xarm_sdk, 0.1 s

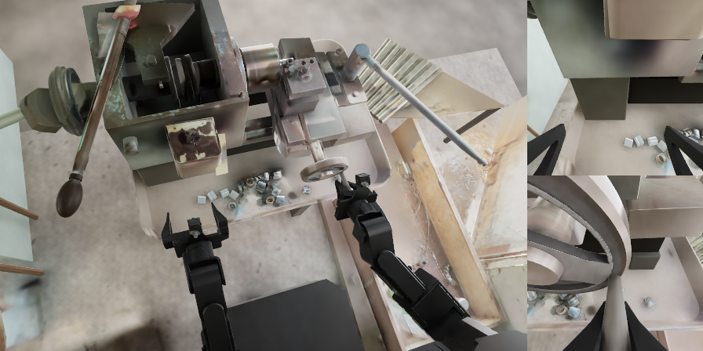R 439 -151 898, 85 1 -52, 1 -100 -2, 14. L 446 239 929, 95 1 -32, 0 -100 -2, 99. Camera 252 231 1797, 27 -20 -94, -26 -96 13
right.set_servo_cartesian([438.7, -151.1, 898.5, -178.1, -58.5, -1.3])
right.set_gripper_position(122)
left.set_servo_cartesian([446.2, 238.7, 928.5, -176.4, -71.1, -3.4])
left.set_gripper_position(844)

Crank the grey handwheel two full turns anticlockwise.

right.set_servo_cartesian([437.2, -154.9, 936.9, -177.1, -61.5, -1.5])
right.set_gripper_position(95)
